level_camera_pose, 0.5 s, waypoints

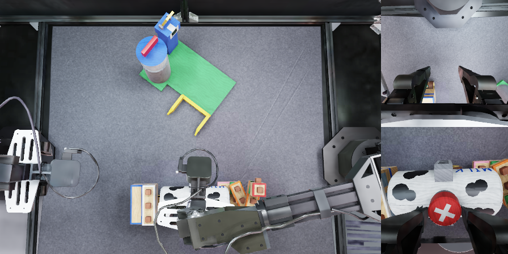R 10 688 -106, -1 100 0, 100 1 -3, 41. L -315 649 -13, 1 100 -1, 2 1 100, 53. Camera 844, 0 99 12, 100 0 0
R502672224499600500600501497041 L421662247501600499502501600053

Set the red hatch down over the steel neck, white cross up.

R502672222498600500600501497054 L421662247501600499502501600054
